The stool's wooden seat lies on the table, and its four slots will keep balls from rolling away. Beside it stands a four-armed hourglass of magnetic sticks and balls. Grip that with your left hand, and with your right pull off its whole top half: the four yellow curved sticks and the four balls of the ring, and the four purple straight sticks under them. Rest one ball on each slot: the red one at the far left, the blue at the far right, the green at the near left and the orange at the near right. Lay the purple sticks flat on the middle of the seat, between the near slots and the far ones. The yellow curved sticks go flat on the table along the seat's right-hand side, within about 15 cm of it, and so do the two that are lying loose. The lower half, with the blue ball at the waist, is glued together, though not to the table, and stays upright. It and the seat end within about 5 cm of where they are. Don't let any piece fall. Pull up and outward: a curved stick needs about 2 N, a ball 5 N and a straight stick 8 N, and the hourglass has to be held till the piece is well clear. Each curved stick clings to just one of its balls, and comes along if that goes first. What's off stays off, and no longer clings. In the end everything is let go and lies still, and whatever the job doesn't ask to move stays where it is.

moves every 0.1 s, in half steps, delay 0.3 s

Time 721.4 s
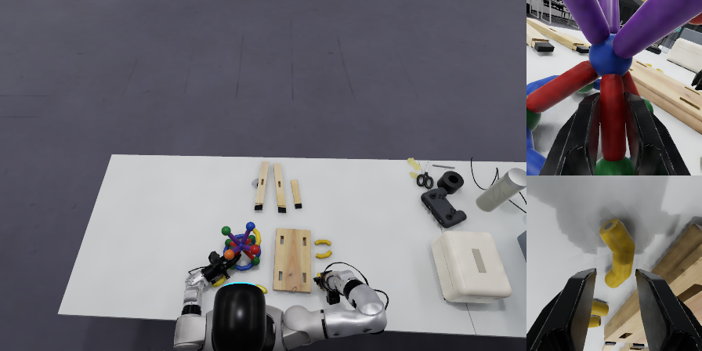C557 R548781325492596526403498478029e564705285 L477777348581499558555467423017e440765276

R419404537507496510505
R414408542508498509500
R416408548510500510500
R415406549510502510500
R423422544510504510500
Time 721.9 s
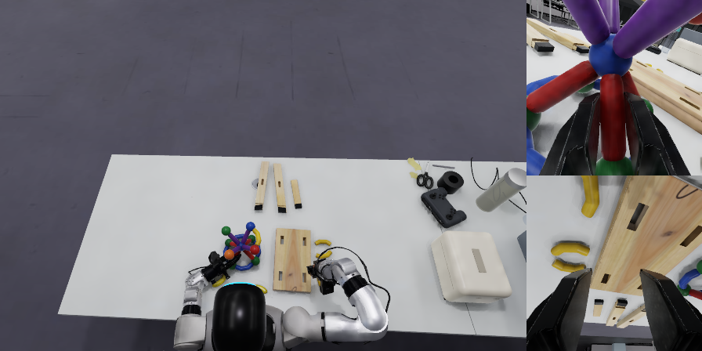C557 R536759331489595531403497475036e563701284 L477777348581499558555467423017e440765276

R426440538508504512500
R427464536509506513500
R422476537511506512500
R421488535512506510500e478512556
R420492534512506510500e475516559
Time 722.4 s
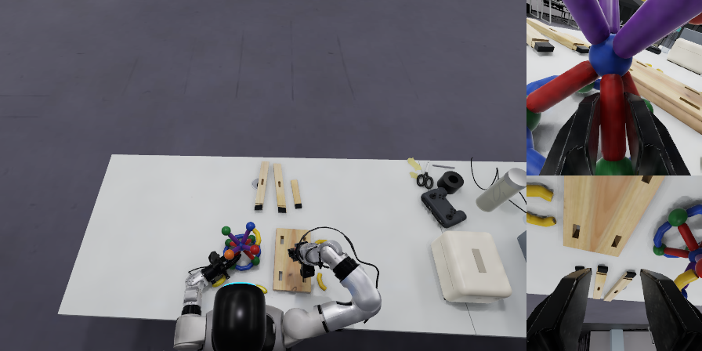C557 R519745340484592536403493475036e560700296 L477777348581499558555467423017e440765276

R418496535514506512500
R419496540517506512500
R432508539514506509500
R442512538511506509500
R467506526507506504500
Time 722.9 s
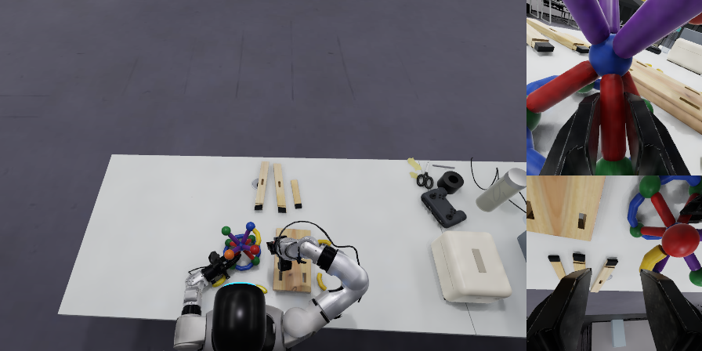C557 R502747346480588542403489477036e554703308 L477777348581499558555467423017e440765276

R476506525506506503500
R479510525506504503500
R482508519
R488506519
R489508518
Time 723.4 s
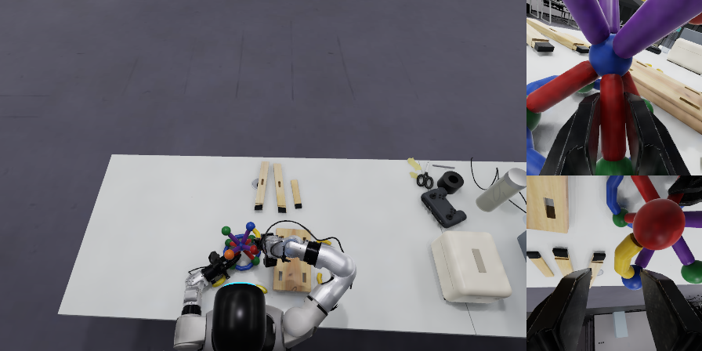C557 R494751351479587545403487479036e548706315 L477777348581499558555467423017e440765276

R490504515
R491502514
R491502514
R491500511
R492500512
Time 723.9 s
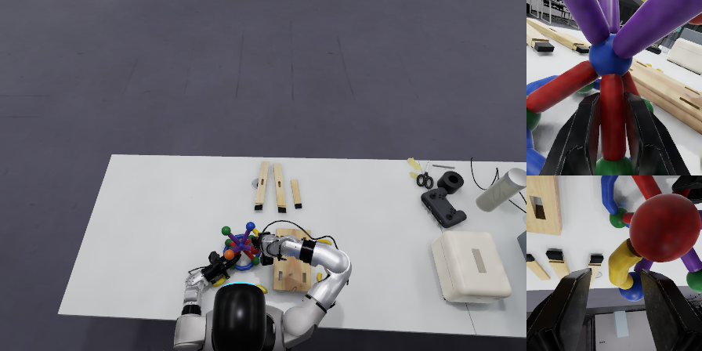C557 R493754353479586546403487480036e546708317 L477777348581499558555467423017e440765276

R492502512
R491500511
R492500512
R491500514
R491498511
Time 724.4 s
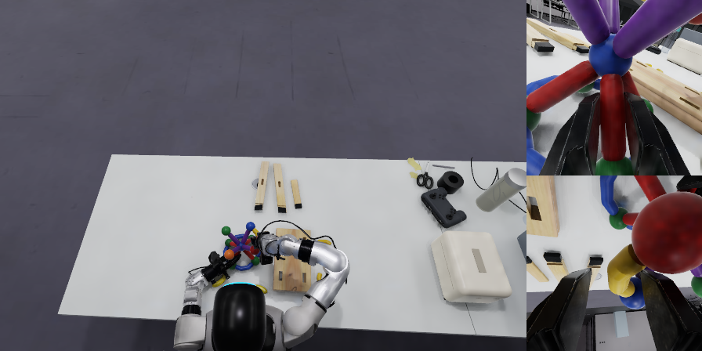C557 R492757354479586546403487480036e546709318 L477777348581499558555467423017e440765276

R494494508
R494492505
R494490505
R494490505
R494490505
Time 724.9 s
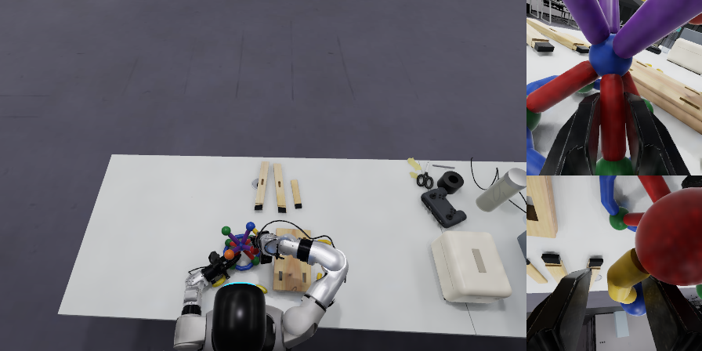C557 R492758355479586546403487480036e545710319 L477777348581499558555467423017e440765276

R494490505
R494492505
R494492503
R496496501
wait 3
R500500500500500500463
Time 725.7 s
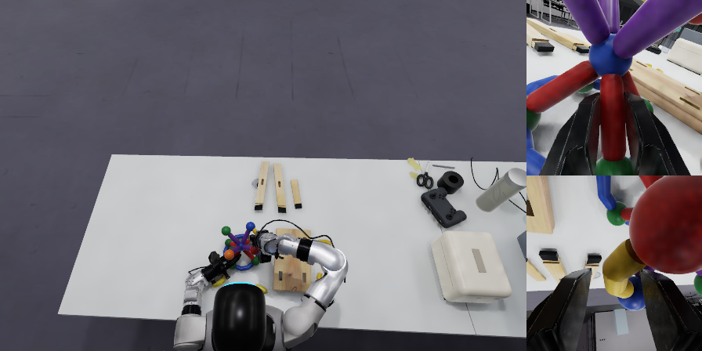C557 R491757356478585547403486480036e545710319 L477777348581499558555467423017e440765276

R500500500500500500463
R503498500500500500477
R503494500500500500485
R510486502500500500485
R517476503500500500485
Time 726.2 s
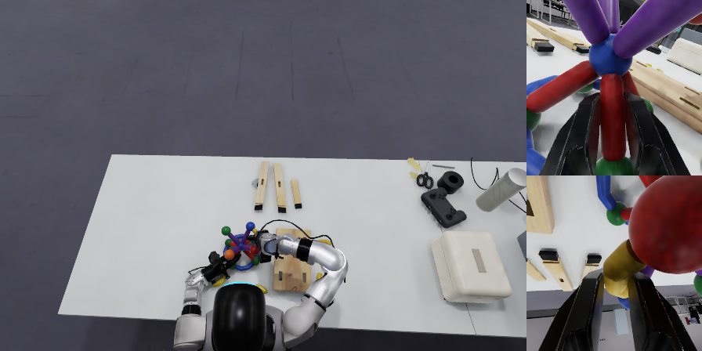C557 R491757356478585547403486480016e545709319 L477777348581499558555467423017e440765276

R531460507
R538456503
R556470505496504498490
R566488504496506498490
R575508504496510498490
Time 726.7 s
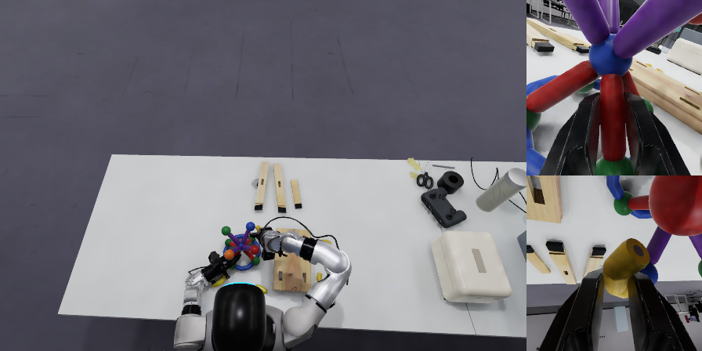C557 R496750358479585549403487480016e548707316 L477777348581499558555467423017e440765276

R576522503497514497490
R578532504497516497490
R578534504499516496490
R576538503497516494490
R578538504497518494490
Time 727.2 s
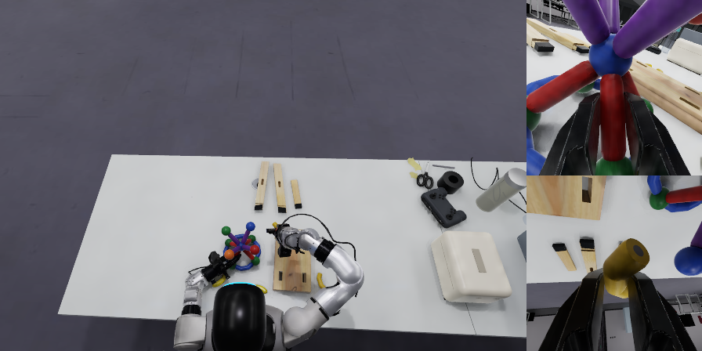C557 R511751359484585549401488489016e554705309 L477777348581499558555467423017e440765276

R578540504497518494490
R581540504497518494490
R581538504497518494490
R582538503499518496490
R582538503497518497490
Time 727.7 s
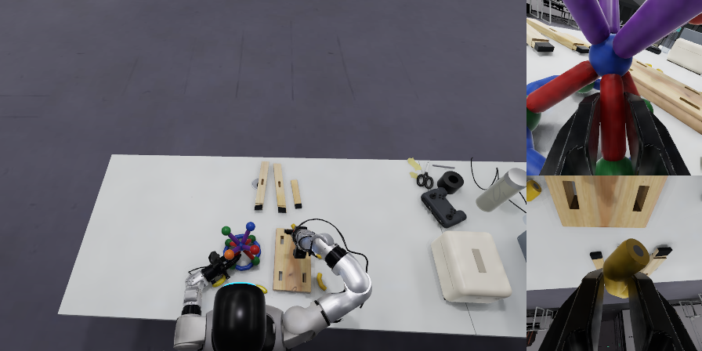C557 R527758360493586550400491501016e559707303 L477777348581499558555467423017e440765276

R583540502496520496490
R583538504497520494490
R586540502497520494490
R586538502499520496490
R588538500499520496490
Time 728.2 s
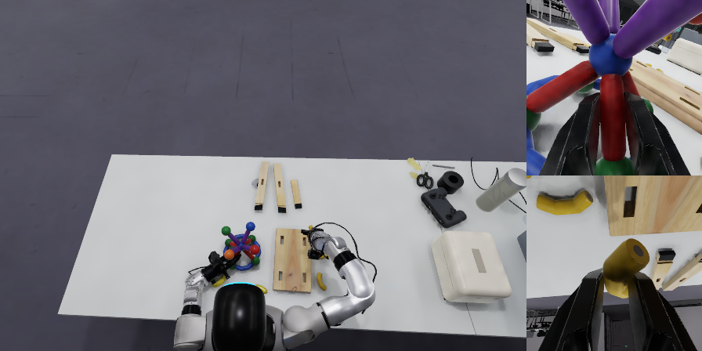C557 R543765362501587550401493514016e560709300 L477777348581499558555467423017e440765276

R588540500497520494490
R585542500497520494490
R578542499497520494490e498530507
R574538497497520494490e498530507
R547520500499514496490
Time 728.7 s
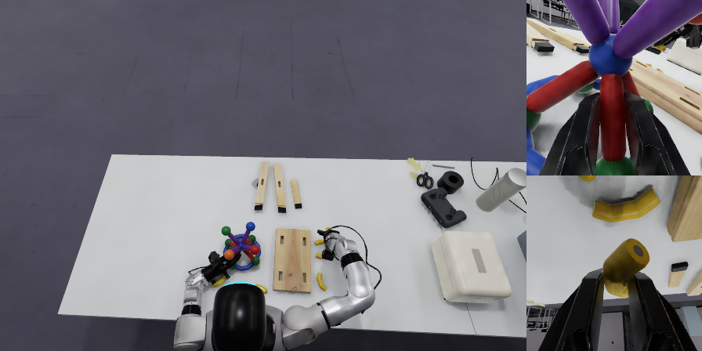C557 R560773364510586549404496527016e561712301 L477777348581499558555467423017e440765276

R535514503502512496490
R531524495499514496490
R526522495500510497490
R520520495499508499490
R520524492497508497490
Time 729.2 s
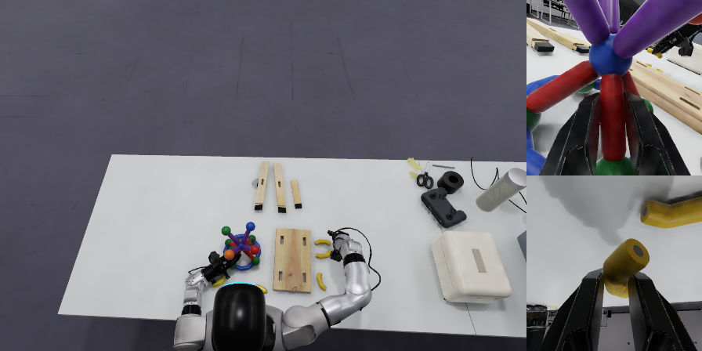C557 R569780364517586547407498537016e560717302 L477777348581499558555467423017e440765276

R517522492497506497490
R516520491497504497490
R515520489
R512518489
R513518488
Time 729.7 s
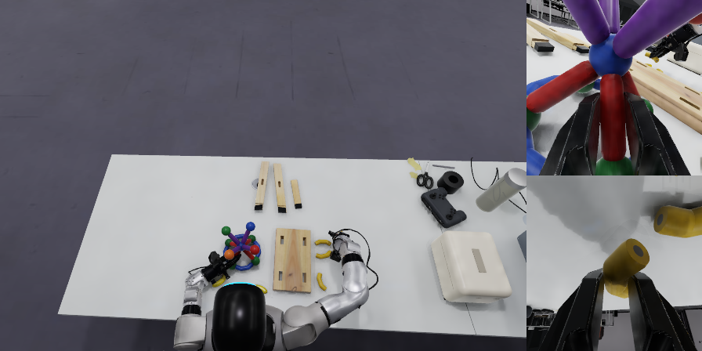C557 R570783365519586548408498540016e559719304 L477777348581499558555467423017e440765276

R513520491
R512518489
R512518489
R513518488
R513516488
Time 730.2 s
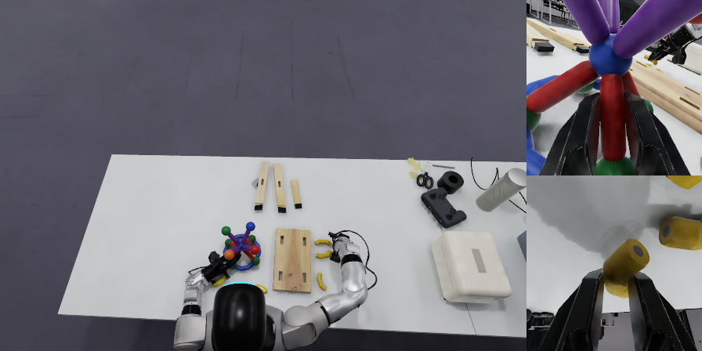C557 R570786365519586548408498540016e559721304 L477777348581499558555467423017e440765276

R512512489
R512508489
R512508489
R513508488
R513508488
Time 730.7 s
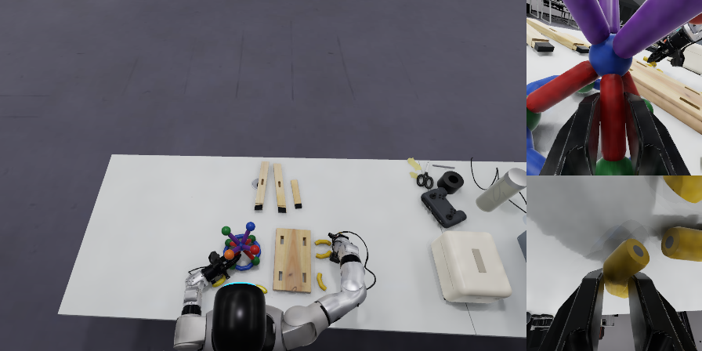C557 R570787365519586548408498540016e559722305 L477777348581499558555467423017e440765276

R510506490
R506502495
R504500496
hold
hold
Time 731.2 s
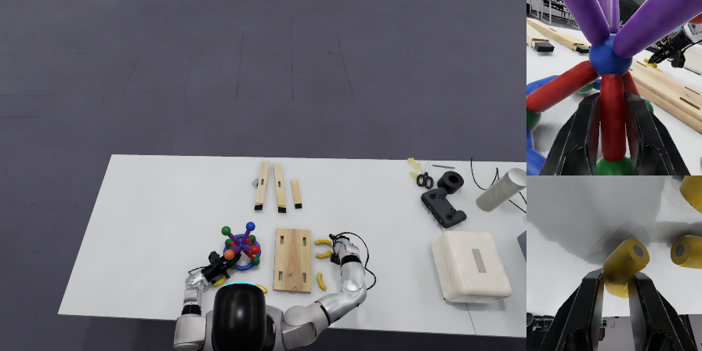C557 R571788364520586546409499540016e559722304 L477777348581499558555467423017e440765276

hold
hold
R499500501500500500515
R500500500500500500515
R496478496500500500512
R493458490
